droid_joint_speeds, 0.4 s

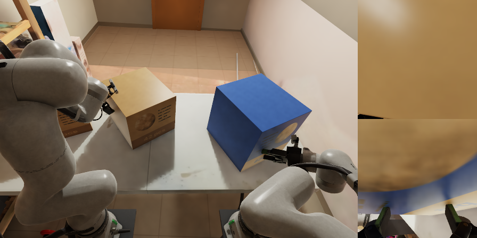R joints 32 -78 -112 -148 -24 122 -36, 314 -440 109, 43 83 -35, 22 -47 -85, 91. L joints 16 6 -12 -138 -61 166 123, 578 365 168, 49 -20 -85, -77 -55 -32, 90. Camera -230 22 919, 69 -4 -72, -1 -100 5

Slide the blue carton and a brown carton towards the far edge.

[0.04, 0.02, 0.00, -0.12, 0.02, 0.22, 0.05, 0.00, -0.01, 0.08, -0.02, 0.12, 0.10, -0.05, -0.04, 0.01]
